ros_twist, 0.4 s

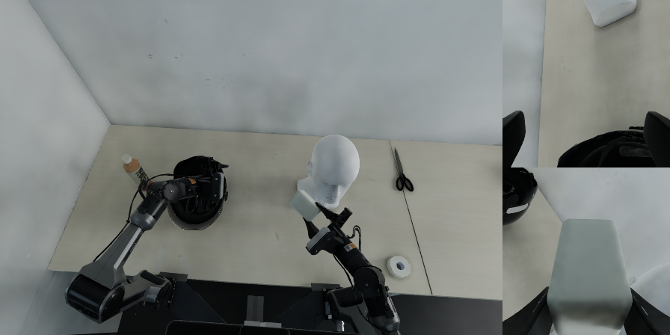R 208 -178 291, 83 50 -25, 53 -56 63, 50. L 306 102 274, 53 -57 -63, -75 3 -66, 88. Camera -85 -1 1012, 52 2 -86, 6 -100 2

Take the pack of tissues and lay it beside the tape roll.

right_twist: {linear: {x: -0.022, y: -0.120, z: -0.012}, angular: {x: 0.32, y: -0.22, z: -0.59}}
right_gripper: {position: 0.007}
left_twist: {linear: {x: 0.024, y: 0.059, z: -0.011}, angular: {x: 0.03, y: 0.02, z: 0.15}}
left_gripper: {position: 0.089}
